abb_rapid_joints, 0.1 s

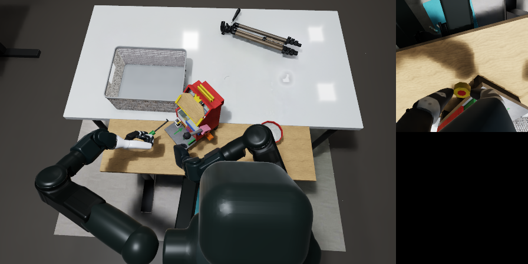R joints -91 -2 96 -12 -42 22 63, 338 116 96, 25 -12 -96, 28 96 -5, 21, tips -30 61 214, -22 99 207, -28 67 143, -46 80 131, -69 90 130. L joints -57 70 -78 10 138 12 58, 437 293 98, 65 -34 -68, -67 -69 -29, 17, tips 8 74 218, 2 113 213, 16 73 152, 34 84 140, 58 94 142. Camera 22 49 1137, 39 3 -92, 3 -100 -1
T_ROB_R: MoveAbsJ [-91.1,-2.0,96.0,-11.9,-42.0,22.3,63.2], vmax, fine, tool0;
T_ROB_R: g_MoveTo 20.6;
T_ROB_R: Set_thumb [-30.3,60.7,213.7];
T_ROB_R: Set_index [-22.4,98.6,206.9];
T_ROB_R: Set_middle [-27.9,66.7,143.1];
T_ROB_R: Set_ring [-45.7,79.9,130.7];
T_ROB_R: Set_little [-69.2,89.8,130.0];
T_ROB_L: MoveAbsJ [-56.7,70.3,-78.3,10.0,138.2,12.4,58.4], vmax, fine, tool0;
T_ROB_L: g_MoveTo 17.1;
T_ROB_L: Set_thumb [8.2,74.3,217.5];
T_ROB_L: Set_index [2.3,113.0,213.3];
T_ROB_L: Set_middle [15.7,73.0,152.5];
T_ROB_L: Set_ring [34.1,84.2,140.4];
T_ROB_L: Set_little [58.2,94.3,142.3];

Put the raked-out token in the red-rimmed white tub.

T_ROB_R: MoveAbsJ [-88.6,-8.4,95.3,-22.5,-44.2,22.6,64.1], vmax, fine, tool0;
T_ROB_R: g_MoveTo 0.0;
T_ROB_R: Set_thumb [-30.3,60.6,213.7];
T_ROB_L: g_MoveTo 0.0;
T_ROB_L: Set_thumb [8.1,74.1,217.6];
T_ROB_L: Set_index [2.3,113.1,213.3];
T_ROB_L: Set_little [58.1,94.3,142.2];
